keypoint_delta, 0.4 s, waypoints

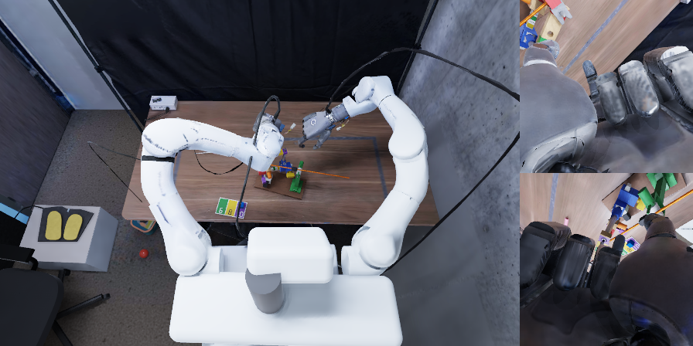R 178 1026 686, -5 100 3, 98 5 -17, 34, tips -54 -143 239, -49 -185 239, -25 -147 137, -3 -149 133, 15 -155 126. L 11 965 674, -32 95 2, -12 -6 99, 36, tips -74 144 228, -73 189 228, -35 153 129, -16 156 127, 5 164 120. Camera 1321, -2 88 48, 100 2 0

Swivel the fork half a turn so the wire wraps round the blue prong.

R500500500496499501505500499t500500500i500500500 L513551519497503487513500481i500500500r500500500
